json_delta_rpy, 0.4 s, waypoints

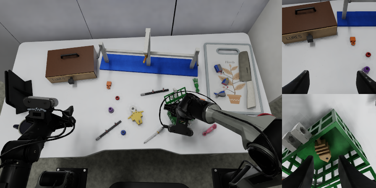R 255 -135 50, 15 -5 -99, 23 97 -2, 31. L 223 291 221, 74 -8 -66, -11 -99 0, 61. Camera 3 -5 844, 40 4 -92, 0 -100 -4

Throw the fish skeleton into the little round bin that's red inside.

{"right": {"position": {"x": 5.3, "y": -3.7, "z": -30.2}, "rotation": {"roll": -0.4, "pitch": 0.4, "yaw": 0.3}, "grip": 0.32}, "left": {"position": {"x": 0.0, "y": 0.0, "z": 0.1}, "grip": 0.60}}
